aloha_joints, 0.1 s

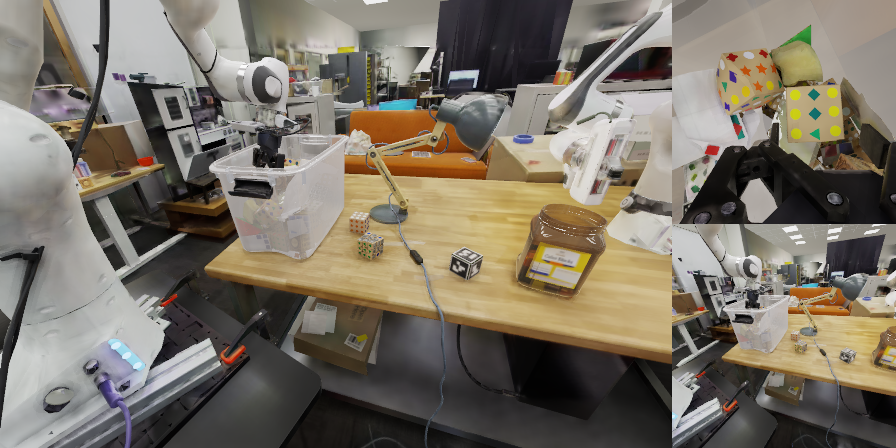R joints 8 24 9 -111 6 120 22, 520 186 193, -29 6 -96, 17 99 1, 76. Camera -3 -472 476, 70 52 -49, 57 -82 -6
[0.141, 0.417, 0.158, -1.931, 0.097, 2.090, 0.385, 0.86]

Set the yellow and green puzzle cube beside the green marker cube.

[0.150, 0.439, 0.155, -1.967, 0.067, 2.158, 0.364, 0.87]
